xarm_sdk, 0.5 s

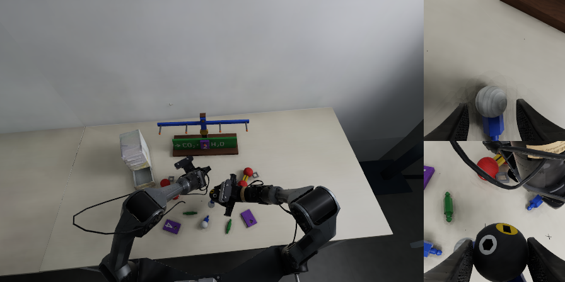R 250 -50 90, 31 75 -59, 95 -27 15, 49. L 373 51 32, 49 14 -86, 41 -91 9, 43. Camera -87 -25 983, 56 -3 -83, -9 -100 -3
right.set_servo_cartesian([250.4, -49.6, 90.2, 165.8, -52.5, 85.4])
right.set_gripper_position(414)
left.set_servo_cartesian([372.6, 50.5, 32.0, 174.2, -30.0, 27.4])
left.set_gripper_position(366)

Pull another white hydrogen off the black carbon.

right.set_servo_cartesian([278.4, -58.6, 90.0, 177.1, -54.2, 65.3])
right.set_gripper_position(41)
left.set_servo_cartesian([377.0, 59.0, 91.9, 164.0, -28.6, 31.6])
left.set_gripper_position(373)
